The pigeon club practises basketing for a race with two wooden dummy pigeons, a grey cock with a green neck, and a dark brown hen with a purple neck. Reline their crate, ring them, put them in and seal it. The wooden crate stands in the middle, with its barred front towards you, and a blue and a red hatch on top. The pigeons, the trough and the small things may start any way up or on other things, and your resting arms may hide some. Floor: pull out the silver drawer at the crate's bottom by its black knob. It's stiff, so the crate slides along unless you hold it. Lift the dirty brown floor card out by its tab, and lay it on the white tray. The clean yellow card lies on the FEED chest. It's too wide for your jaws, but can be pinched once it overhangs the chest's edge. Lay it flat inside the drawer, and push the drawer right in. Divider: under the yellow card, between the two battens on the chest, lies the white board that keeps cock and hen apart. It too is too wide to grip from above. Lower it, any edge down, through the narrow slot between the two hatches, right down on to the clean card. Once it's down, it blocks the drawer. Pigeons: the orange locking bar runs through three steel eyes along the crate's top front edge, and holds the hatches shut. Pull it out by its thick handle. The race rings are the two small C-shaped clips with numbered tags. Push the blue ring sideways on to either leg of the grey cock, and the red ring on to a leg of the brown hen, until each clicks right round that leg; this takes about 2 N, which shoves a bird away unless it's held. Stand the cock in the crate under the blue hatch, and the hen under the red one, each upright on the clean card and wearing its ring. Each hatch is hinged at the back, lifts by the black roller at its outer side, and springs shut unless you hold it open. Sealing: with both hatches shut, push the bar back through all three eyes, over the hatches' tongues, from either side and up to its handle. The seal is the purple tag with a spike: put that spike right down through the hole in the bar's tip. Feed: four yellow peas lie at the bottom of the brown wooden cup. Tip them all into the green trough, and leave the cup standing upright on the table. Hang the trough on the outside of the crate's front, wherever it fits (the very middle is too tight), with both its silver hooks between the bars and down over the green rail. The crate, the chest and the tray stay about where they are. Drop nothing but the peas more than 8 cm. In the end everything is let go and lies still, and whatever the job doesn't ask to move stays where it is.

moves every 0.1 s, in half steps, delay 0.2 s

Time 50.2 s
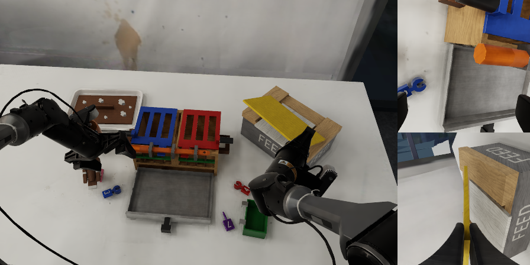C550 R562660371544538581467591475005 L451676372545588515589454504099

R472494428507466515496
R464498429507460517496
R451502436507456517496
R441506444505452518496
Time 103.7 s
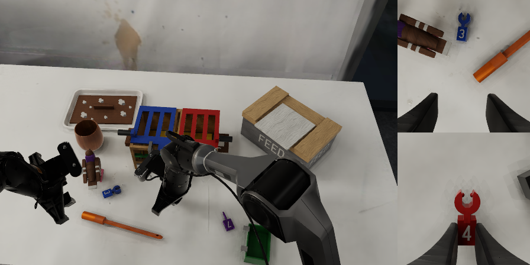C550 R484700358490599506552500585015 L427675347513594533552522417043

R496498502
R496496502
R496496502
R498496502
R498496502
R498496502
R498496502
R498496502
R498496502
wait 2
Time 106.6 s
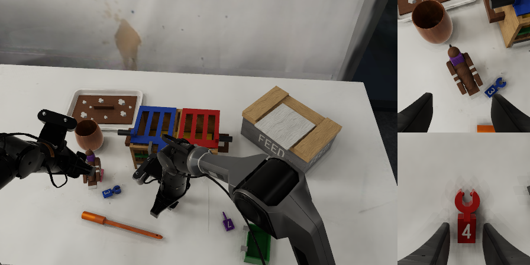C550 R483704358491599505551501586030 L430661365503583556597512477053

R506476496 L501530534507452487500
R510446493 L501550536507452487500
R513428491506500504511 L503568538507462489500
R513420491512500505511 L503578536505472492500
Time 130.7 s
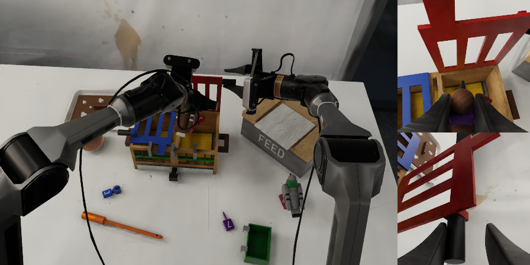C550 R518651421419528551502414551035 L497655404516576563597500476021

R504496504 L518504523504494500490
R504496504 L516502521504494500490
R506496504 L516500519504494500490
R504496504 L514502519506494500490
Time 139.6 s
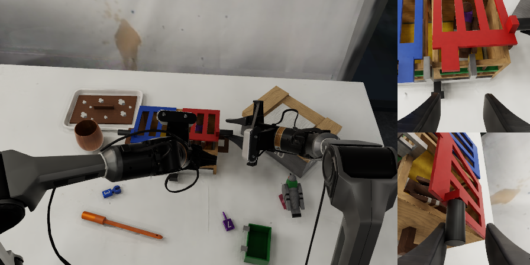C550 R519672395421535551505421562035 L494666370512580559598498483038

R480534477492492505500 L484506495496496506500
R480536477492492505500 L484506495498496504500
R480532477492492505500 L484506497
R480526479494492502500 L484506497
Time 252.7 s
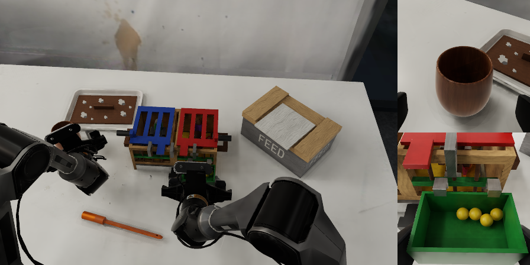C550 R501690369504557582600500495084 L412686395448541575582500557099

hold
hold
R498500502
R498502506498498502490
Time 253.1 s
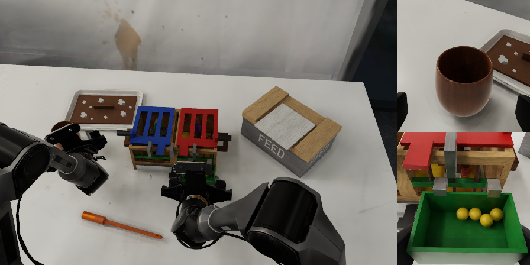C550 R501689369505556583600499495084 L412686395448541575582500557099

R499502514
R497502518
R502502520
R502504520
R501504516
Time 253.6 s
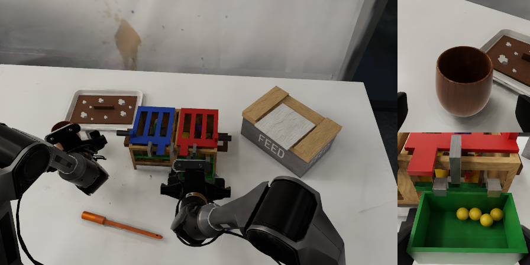C550 R500689371504556583600499496084 L412686395448541575582500557099

R501506516
R501504516
R501504516
R501504510
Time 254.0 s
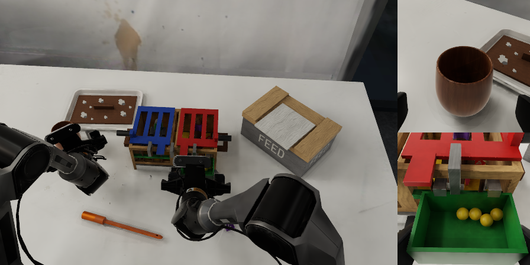C550 R500689374504556583600499496084 L412686395448541575582500557099

R502504506
R502506502
R502504502
R502504502
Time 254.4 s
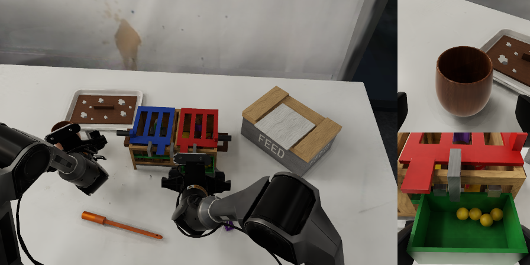C550 R500689375504556583600499496084 L412686395448541575582500557099

R502504502
R502504502
R502504502
R502504502
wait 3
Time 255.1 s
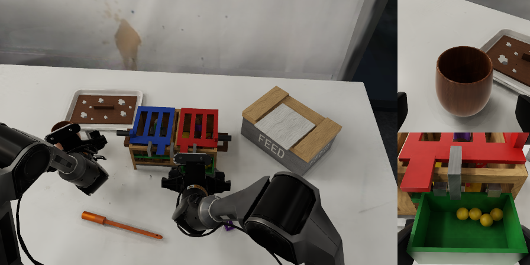C550 R500690375503557582600500497084 L412686395448541575582500557099

hold
R504506504
R507510508502502498490
R506510506
R504512502
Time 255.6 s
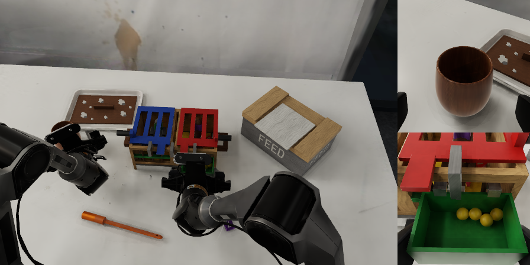C550 R500690375503557582600500497084 L412686395448541575582500557099

R504512500
R504514498
R506516496
R506510496
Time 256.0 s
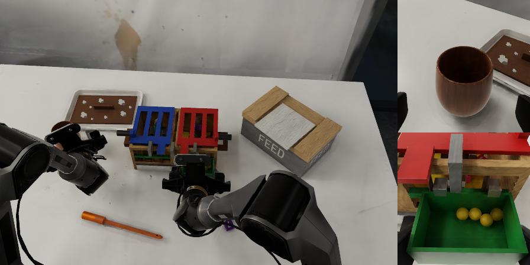C550 R500692376503557582600499497084 L412686395448541575582500557099

R506508496
R506506496
R506506496
R506506496
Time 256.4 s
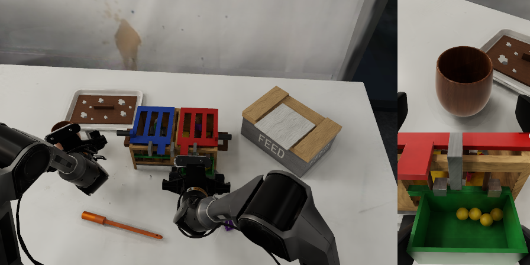C550 R500693376503557582600500497084 L412686395448541575582500557099

R506506496
R506506496
R506506496
R506506496
R504502496
R504502496
R504502498
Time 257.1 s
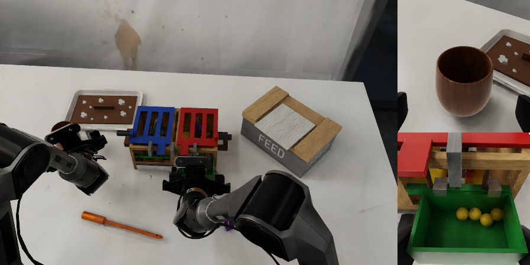C550 R501693375503556583600499497084 L412686395448541575582500557099

R504502498
R504502496
R504502496
R504502498
R504502498
R502502496
R504502496
R504502498500500500516
R504502498500500500516
R502502496500500500513
hold
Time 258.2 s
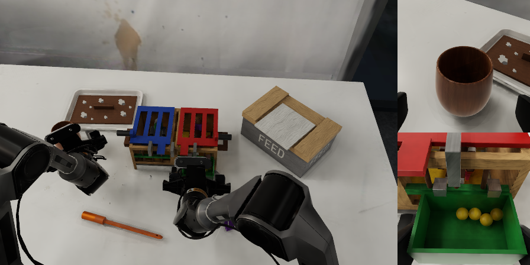C550 R501694375503556583600499497097 L412686395448541575582500557099

hold
hold
hold
R500486474
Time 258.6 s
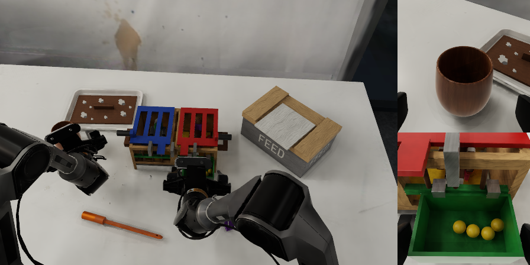C550 R501694375504556583600499496098 L412686395448541575582500557099

R496472452
R506456443496500502500
R516446445492498505500
R542450471487494509500
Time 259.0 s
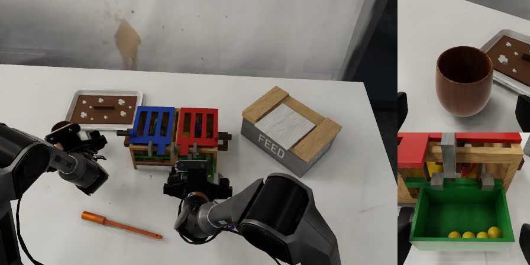C550 R501691370503556583600499497098 L412686395448541575582500557099

R560458495483490513500
R565466509481488516500
R565464513485488517500
R563462513489486517500
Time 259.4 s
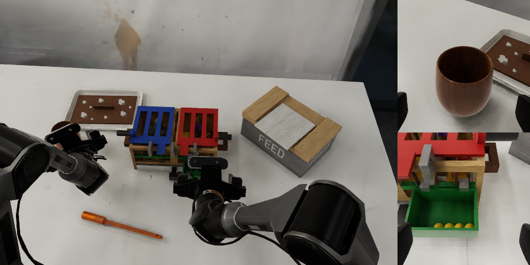C550 R511683368498562578600505498098 L412686395448541575582500557099

R561462513491486517500
R560464517495486514493
R560464521497486512493
R558464524499486510500
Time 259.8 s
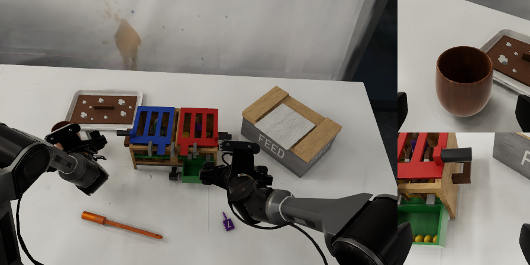C550 R523677371489566575599514501096 L412686395448541575582500557099

R556466530499486508500
R553468538499486508500
R552466546501484508500
R531468538502486506500
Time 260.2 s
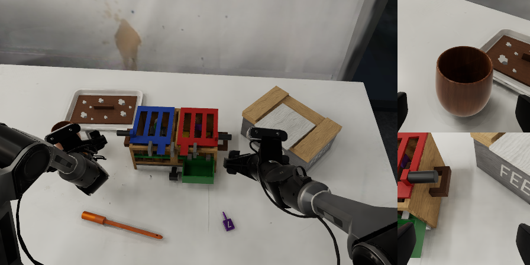C550 R536674375484567572598519504092 L412686395448541575582500557099

R530476544502484506500
R534480553502482506500
R537480557502482506500
R535478563502478506500
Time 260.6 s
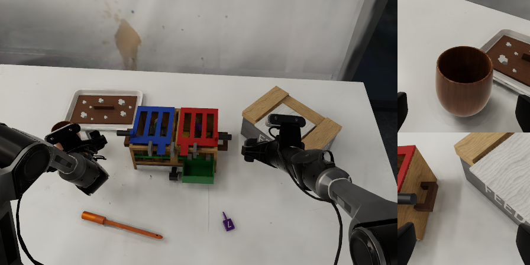C550 R544671383479567572597521510092 L412686395448541575582500557099

R535480567504476506500
R533482564504474504500
R533484564506472504500
R533484568508470503500
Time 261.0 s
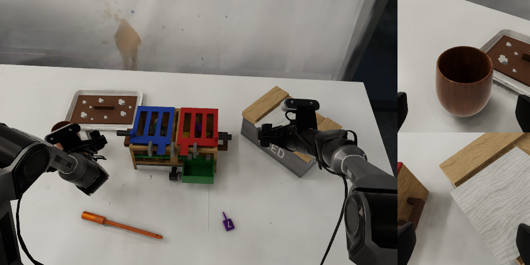C550 R552670394471566569596523518092 L412686395448541575582500557099

R531484564510470503500
R531482560512468503500
R528482554512468503500
R524482546512470501500
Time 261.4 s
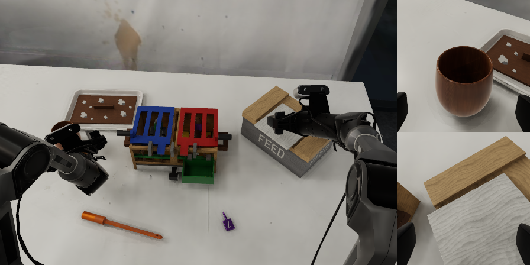C550 R559670404461563566592524532092 L412686395448541575582500557099

R515484533510476501500
R506490526510482501500
R502494522510484501500
R502496522508486501500
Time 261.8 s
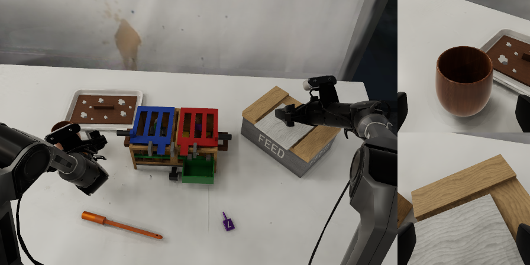C550 R563670411453561564587522543092 L412686395448541575582500557099

R502492520508488501500
R497492516508492501500
R495494512506494502500
R493496511506494504500
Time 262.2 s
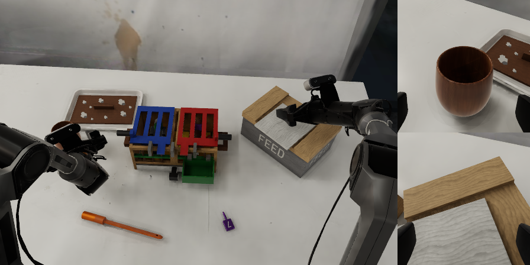C550 R565673414451561562585521548092 L412686395448541575582500557099

R491494513506496504500
R491488511506496504500
R493482509506498504500
R491480509506498504500
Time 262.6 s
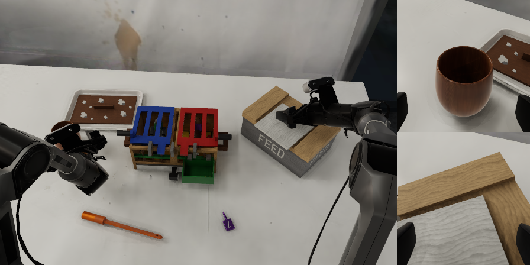C550 R565675414450561562585521548092 L412686395448541575582500557099

R491480509506496504500
R493480509506496504500
R490480507506496504500
R490480507506496502500
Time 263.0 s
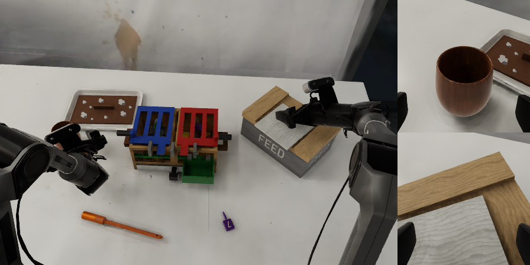C550 R565675414450561562585521548092 L412686395448541575582500557099

R490480507506496504500
R490480507506498504500
R490480507506496504500
R490480505506496504500
R490480505506496502500
R492480505506498504500
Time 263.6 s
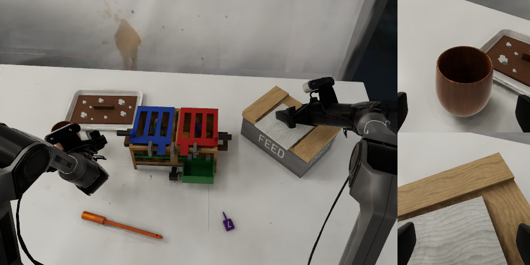C550 R565675414450560562585521548092 L412686395448541575582500557099

R492484505504498502500
R494486504
R494490502
R496492502502498502500
R496492502
R496490502
R496490502
R496488502
R496488502
R496488502
R496488502
R496488502
R496490502
R496490502
R496490502
R496490502
R496490502
R496492502
R498494502
R498496502
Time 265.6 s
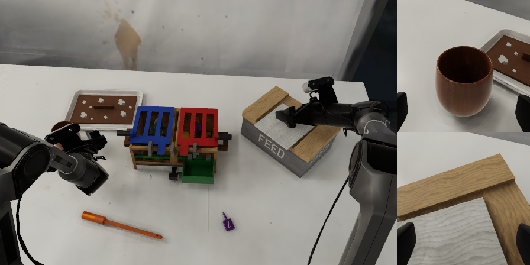C550 R564675415449560562585521549092 L412686395448541575582500557099

hold
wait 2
R498508500
R498516500
R496524500502498502500
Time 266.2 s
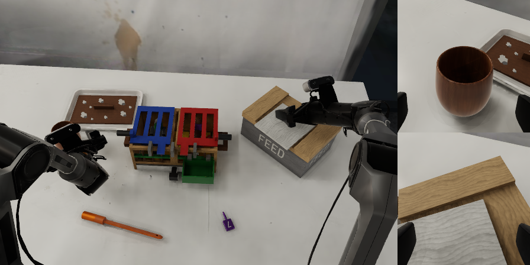C550 R564675415449559562585521549092 L412686395448541575582500557099

R496532498
R496528496
R498522494
R493516487
